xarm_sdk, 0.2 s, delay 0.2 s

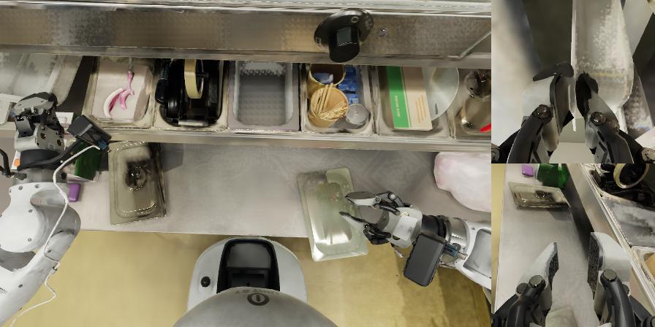R 282 -162 310, 30 95 -10, 88 -24 40, 28. L 469 427 339, 98 20 3, 3 0 -100, 3. Camera 239 24 762, 26 1 -97, 3 -100 0
right.set_servo_cartesian([282.1, -162.4, 310.2, 103.3, -65.5, 150.3])
right.set_gripper_position(195)
left.set_servo_cartesian([468.7, 427.3, 338.6, -88.2, -0.6, -78.6])
left.set_gripper_position(22)

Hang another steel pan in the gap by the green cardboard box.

right.set_servo_cartesian([281.9, -162.1, 310.4, 103.2, -65.5, 150.5])
right.set_gripper_position(194)
left.set_servo_cartesian([466.0, 427.9, 333.7, -88.6, 0.6, -70.4])
left.set_gripper_position(0)
